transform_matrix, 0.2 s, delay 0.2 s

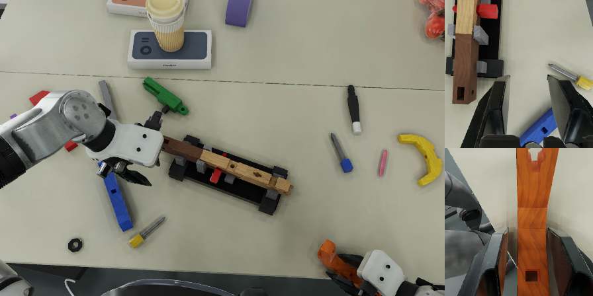R 169 -202 11, 36 75 -55, 90 -44 -2, 30. L 257 125 114, -10 -51 -85, -98 18 0, 31. Camera 62 -18 683, 41 6 -91, 14 -99 0
right matrix: 0.257 0.896 0.362 0.169 0.486 -0.444 0.753 -0.202 0.835 -0.017 -0.549 0.011; gripper: 0.030
left matrix: -0.153 -0.984 -0.096 0.257 -0.839 0.180 -0.514 0.125 0.522 0.002 -0.853 0.114; gripper: 0.031

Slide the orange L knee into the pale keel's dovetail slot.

right matrix: 0.249 0.896 0.367 0.171 0.487 -0.443 0.753 -0.201 0.837 -0.009 -0.547 0.010; gripper: 0.008
left matrix: -0.152 -0.984 -0.096 0.257 -0.839 0.180 -0.514 0.125 0.522 0.002 -0.853 0.114; gripper: 0.030
